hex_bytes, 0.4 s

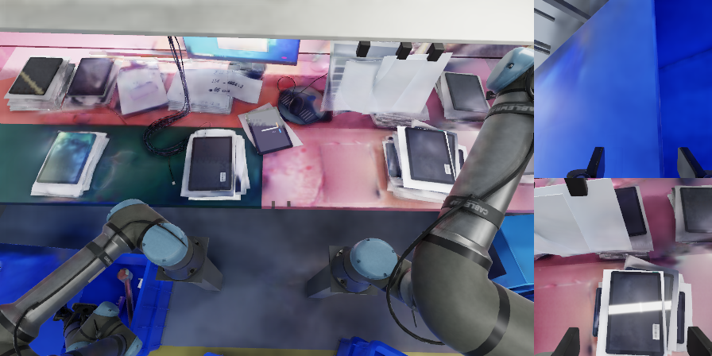R 616 506 499, 4 86 50, 100 0 -8, 88. L -799 1306 51, -59 62 52, 70 71 -5, 63. Camera 1790, 2 89 46, 100 -2 0

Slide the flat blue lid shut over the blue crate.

8008008008008008000007BB7F886F7F87F6802C54
